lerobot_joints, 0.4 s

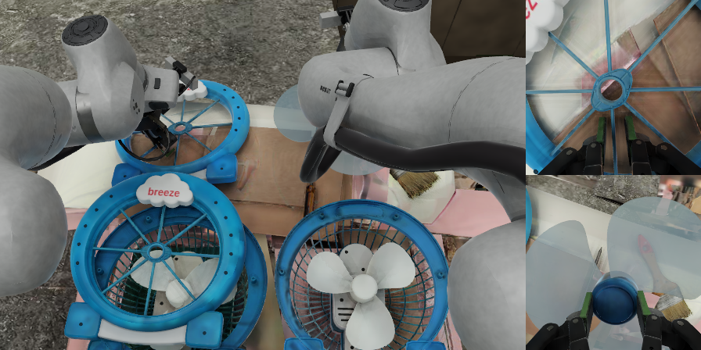R joints 16 25 -4 -108 5 146 -4, 681 -135 172, 23 6 -97, 26 -97 0, 51. L joints 3 40 -8 -101 -7 145 50, 680 204 49, 8 -17 -98, -71 -71 7, 25. Camera 71 8 971, 51 0 -86, 0 -100 0
{"right_j1.pos": 15.8, "right_j2.pos": 25.2, "right_j3.pos": -4.0, "right_j4.pos": -107.5, "right_j5.pos": 4.5, "right_j6.pos": 146.4, "right_j7.pos": -4.3, "right_grip.pos": 57, "left_j1.pos": 2.7, "left_j2.pos": 40.1, "left_j3.pos": -7.9, "left_j4.pos": -100.6, "left_j5.pos": -7.3, "left_j6.pos": 145.1, "left_j7.pos": 49.6, "left_grip.pos": 27}

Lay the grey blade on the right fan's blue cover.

{"right_j1.pos": 17.6, "right_j2.pos": 26.2, "right_j3.pos": -4.2, "right_j4.pos": -106.1, "right_j5.pos": 3.7, "right_j6.pos": 146.0, "right_j7.pos": -1.9, "right_grip.pos": 13, "left_j1.pos": 4.5, "left_j2.pos": 31.5, "left_j3.pos": -8.1, "left_j4.pos": -106.2, "left_j5.pos": -8.3, "left_j6.pos": 142.2, "left_j7.pos": 50.7, "left_grip.pos": 27}
